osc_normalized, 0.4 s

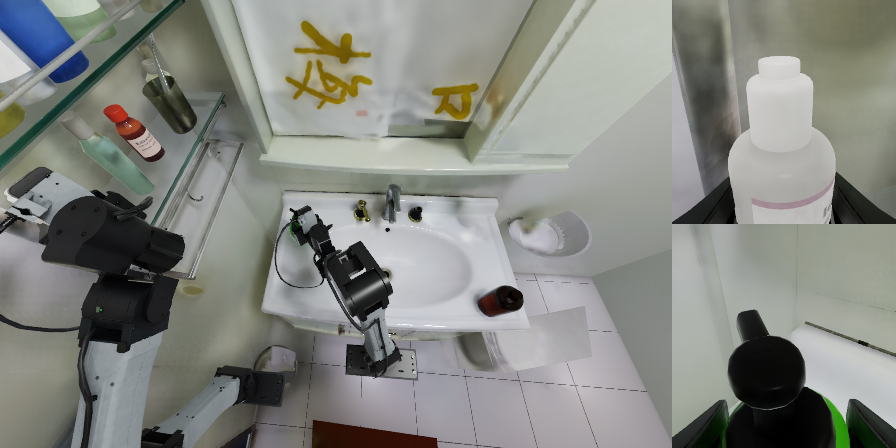R 483 -8 118, 89 42 -16, 43 -90 -1, 56. L 271 294 546, 46 89 3, 89 -46 0, 42. Camera 20 -94 828, 50 -5 -86, -16 -99 -4

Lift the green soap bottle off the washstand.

[-0.004, -0.003, 0.042, 0.006, -0.018, 0.000, 0.63, -0.012, 0.022, -0.019, -0.007, -0.014, 0.061, 0.59]
